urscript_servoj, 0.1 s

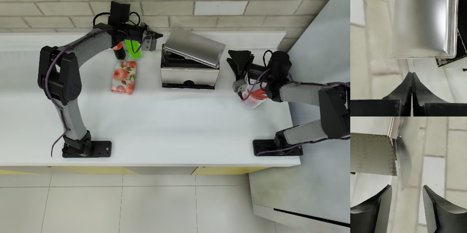R joints 16 84 26 46 -49 -98, 340 -195 168, 42 90 -14, 8 12 99, 43. L joints -23 115 87 -11 53 87, 450 87 174, 13 -92 -37, -61 23 -76, 0. Camera -158 25 878, 33 0 -94, -1 -100 -1
servoj([0.2781, 1.4716, 0.4564, 0.8031, -0.8489, -1.7129]) # right
rq_move(129) # right
servoj([-0.4012, 2.0051, 1.5263, -0.1886, 0.9202, 1.5217]) # left
rq_move(255) # left

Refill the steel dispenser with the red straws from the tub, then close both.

servoj([-0.4030, 2.0015, 1.5178, -0.1766, 0.9280, 1.5222]) # left
